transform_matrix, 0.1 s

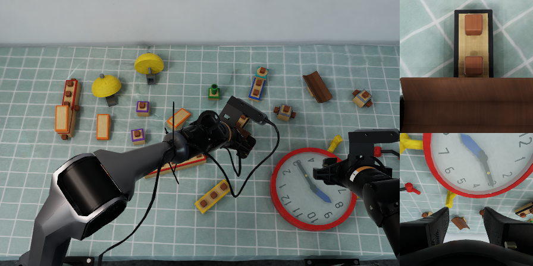R 234 -297 138, 52 -3 -85, -1 100 -4, 47. L 349 -76 39, 40 -28 -87, -58 -81 -1, 91. Camera -7 -3 852, 40 0 -92, 1 -100 0
right matrix: -0.853 -0.013 0.521 0.234 -0.031 0.999 -0.026 -0.297 -0.521 -0.038 -0.853 0.138; gripper: 0.047
left matrix: 0.709 -0.580 0.400 0.349 -0.509 -0.814 -0.278 -0.076 0.488 -0.006 -0.873 0.039; gripper: 0.091

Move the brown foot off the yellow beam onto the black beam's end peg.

right matrix: -0.839 -0.014 0.543 0.236 -0.037 0.999 -0.031 -0.299 -0.542 -0.046 -0.839 0.145; gripper: 0.048
left matrix: 0.709 -0.581 0.400 0.349 -0.509 -0.814 -0.279 -0.076 0.487 -0.006 -0.873 0.039; gripper: 0.056
